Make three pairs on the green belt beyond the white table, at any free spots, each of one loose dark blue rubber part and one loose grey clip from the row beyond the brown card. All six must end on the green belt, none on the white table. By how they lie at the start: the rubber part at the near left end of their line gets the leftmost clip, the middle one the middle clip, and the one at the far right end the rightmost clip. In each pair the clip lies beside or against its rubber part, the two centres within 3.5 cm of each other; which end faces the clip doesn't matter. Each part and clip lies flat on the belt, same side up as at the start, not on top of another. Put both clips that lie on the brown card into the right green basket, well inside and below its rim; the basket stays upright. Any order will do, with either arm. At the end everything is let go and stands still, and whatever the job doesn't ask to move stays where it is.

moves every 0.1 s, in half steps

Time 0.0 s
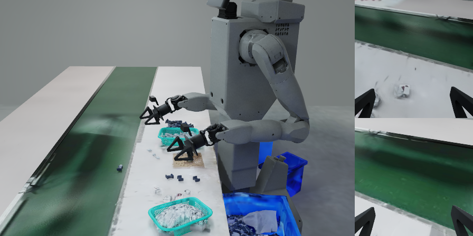C519 R456678751414536465463501593089e606668803 L496676638411533468466500594089e644668697

L499502502494504494460
R500504500 L499504504488506487460
R500504500 L497508508473516475464
R499504502 L495506509461522467485
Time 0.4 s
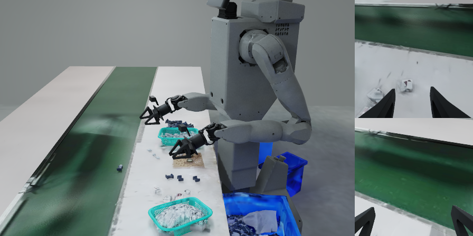C519 R456678751414536465463501593089e606668803 L496678639414541469472515595040e645668690

L495508509458526463500
L495506507460528464500
L495506509463528467500e497488369
L495506507463530467500e489482366
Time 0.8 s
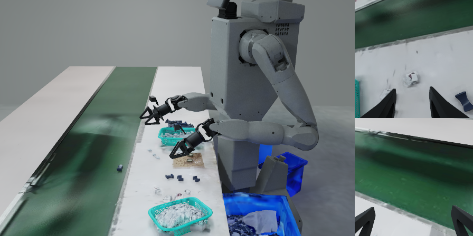C519 R456678751414536465463501593089e606668803 L496681641420553471495542591039e646667668

L494506506467530469500e482478368
L495504502469528469500e475474370
L494502500470528472500e471470376
L493502502471528475500
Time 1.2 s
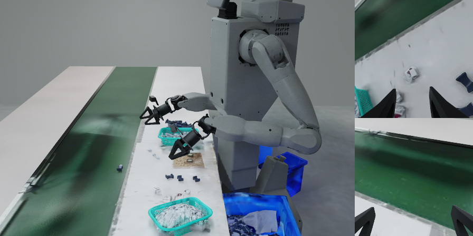C519 R456678751414536465463501593089e606668803 L495683644427563474521557580039e642663647

L494502500475526476500
L496504499477526477500
L496504501477528477500
L494508504476532472500e457474431
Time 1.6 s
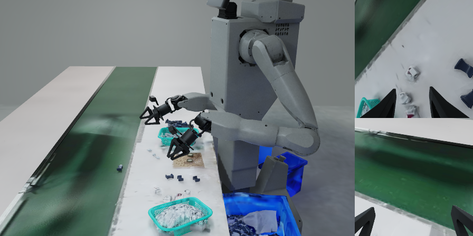C519 R456678751414536465463501593089e606668803 L495683645432569476542563565039e636659633

L495510502474534471500e450466420
L489502496475534476500
L489500496475538474500
L491504495476540472500
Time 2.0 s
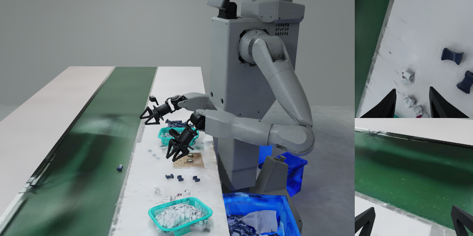C519 R456678751414536465463501593089e606668803 L495687648443580481570559540039e625651617

L489504494474544471500e447478457
L491506497473550469500e448486473
L488508504477552468500
L494514517483556464500
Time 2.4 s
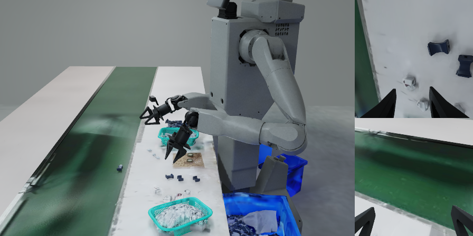C519 R456678751414536465463501593089e606668803 L494689650454587485588547507039e616647611

L489508502481562465500
L485504495480564467500
L485506499484566467500
L489510507488566468500
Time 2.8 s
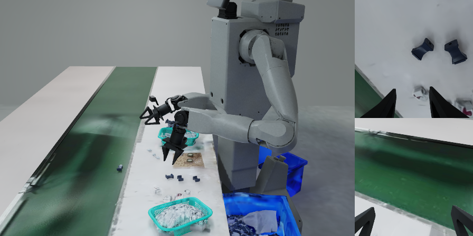C519 R456678751414536465463501593089e606668803 L493692652474596491587520456039e603642605

L489510507492566469500
L490512509496566471500
L488512510500566472500
L489512507503564475500
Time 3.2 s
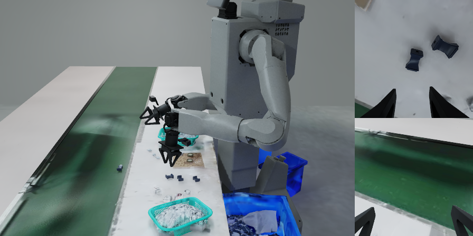C519 R456678751414536465463501593089e606668803 L493696654492600497559503419039e593640603

L490508503503550480500
L494506500503536486500e461474486
L494518500500518494500e473478486
L493524495501506498500
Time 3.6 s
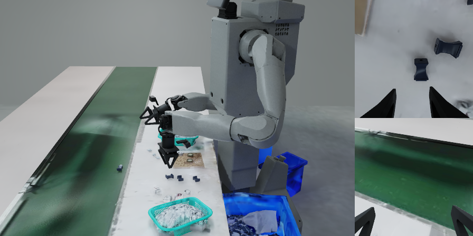C519 R456678751414536465463501593089e606668803 L492699658500600501539501408039e586637602

L495522485
L502522494
L504512499
L504506499e498492495
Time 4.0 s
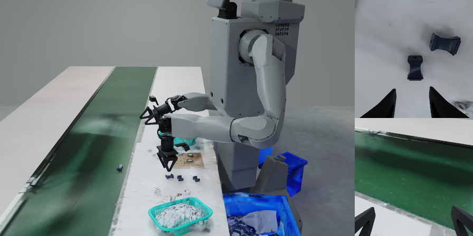C519 R456678751414536465463501593089e606668803 L491702655500600500541500409039e586637602

L504504501e496492494
hold
L496496492
L498496493
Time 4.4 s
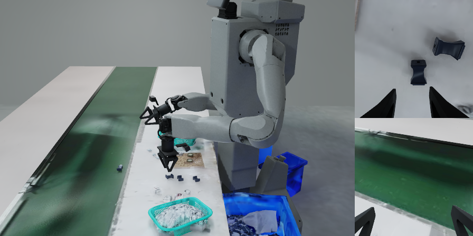C519 R456678751414536465463501593089e606668803 L492703656500600501539501408039e586637602

L501500496
L503502499
hold
hold
L508516496
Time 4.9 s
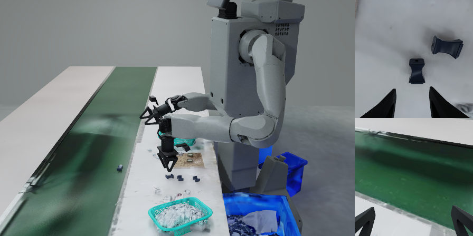C519 R456678751414536465463501593089e606668803 L492703655500600501540500408039e586637602

L512530496500496500500
L513528494
L513530498
L506526502
